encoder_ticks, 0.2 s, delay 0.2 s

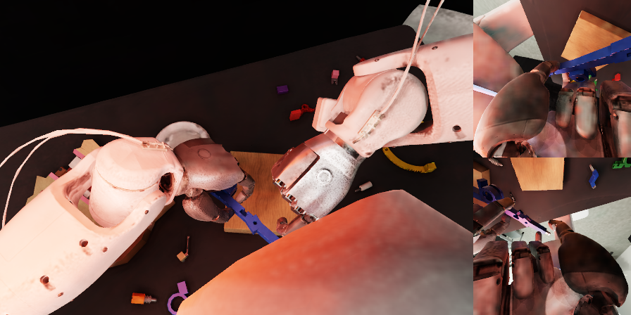R joints 131 -42 -52 116 -123 -37 35, 278 -69 227, 5 25 -97, 22 -95 -23, 26, tips -51 -76 196, -50 -112 198, -28 -77 96, -8 -81 89, 9 -88 81. L joints 85 -47 -2 107 -105 26 20, 330 7 183, -30 -15 -94, 59 -81 -6, 11, tips -48 83 191, -48 104 192, -29 79 95, -10 81 92, 9 87 82. Camera 186 62 801, 34 -14 -93, -37 -93 0
3543,1573,1457,3368,643,1627,2447,26,-51,-76,196,-50,-112,198,-28,-77,96,-8,-81,89,9,-88,81,3016,1509,2023,3263,850,2339,2275,11,-48,83,191,-48,104,192,-29,79,95,-10,81,92,9,87,82

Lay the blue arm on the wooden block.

3547,1709,1472,3354,610,1583,2412,26,-51,-76,196,-50,-112,198,-28,-77,96,-8,-81,89,9,-88,81,3016,1510,2023,3263,851,2338,2275,0,-48,83,191,-48,104,192,-29,79,95,-10,81,92,9,87,82
